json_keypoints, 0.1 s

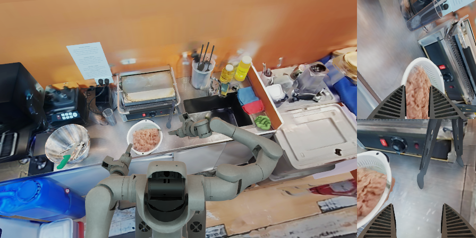R 441 -28 280, 38 40 -83, 50 -85 -18, 86. L 300 243 311, 82 -4 -57, 52 -37 77, 42. Camera -161 -30 1450, 51 -1 -86, 1 -100 2
{"right": {"points": [394.7, -76.6, 379.6, 414.0, 16.5, 289.1, 467.1, -73.5, 270.3]}, "left": {"points": [201.9, 247.3, 379.8, 316.3, 231.3, 334.9, 284.0, 254.3, 287.3]}}

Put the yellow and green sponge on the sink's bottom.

{"right": {"points": [402.5, -101.8, 373.7, 423.7, -16.3, 276.0, 481.8, -107.2, 268.8]}, "left": {"points": [200.4, 253.4, 391.2, 314.7, 233.5, 347.0, 282.3, 258.7, 298.1]}}
